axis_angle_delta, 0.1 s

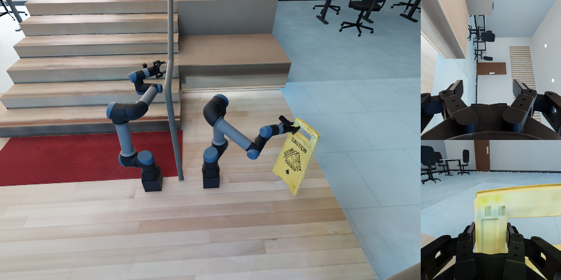R 0 -852 634, 38 -90 -20, -92 -38 -4, 39. L 616 91 793, 54 -84 0, 0 0 100, 72. Camera -1159 -170 1700, 70 -5 -71, -7 -100 0

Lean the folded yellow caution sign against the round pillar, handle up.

right position: -1.4 -0.3 -0.4; rotation: 0.24 -0.10 -0.97 1.7; gripper: 0.0
left position: 0.0 0.0 0.0; gripper: 7.2
